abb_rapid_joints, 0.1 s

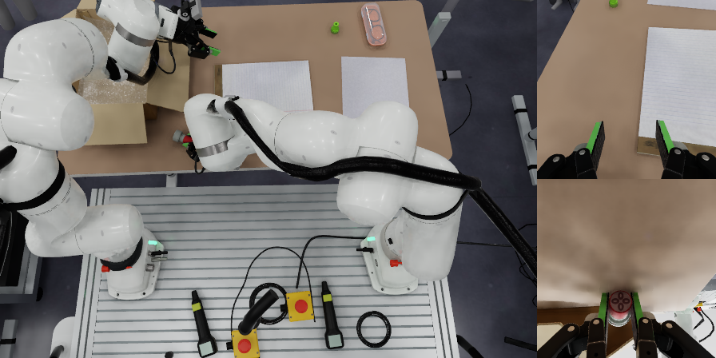R joints 72 24 -2 -111 131 180 51, 302 213 17, 27 65 -71, -93 38 0, 24. L joints 4 13 -20 -118 -62 134 112, 590 136 98, 14 -73 -67, -98 -18 0, 60. Camera -163 -23 1069, 31 0 -95, -1 -100 0
T_ROB_R: MoveAbsJ [71.8,23.6,-2.1,-110.7,131.1,180.4,51.4], vmax, fine, tool0;
T_ROB_R: g_MoveTo 24.2;
T_ROB_L: MoveAbsJ [4.4,13.2,-19.9,-118.1,-62.0,134.0,112.1], vmax, fine, tool0;
T_ROB_L: g_MoveTo 59.8;

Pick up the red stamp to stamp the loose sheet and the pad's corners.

T_ROB_R: MoveAbsJ [70.7,22.3,-0.7,-111.2,128.8,180.9,52.4], vmax, fine, tool0;
T_ROB_R: g_MoveTo 0.0;
T_ROB_L: g_MoveTo 60.3;
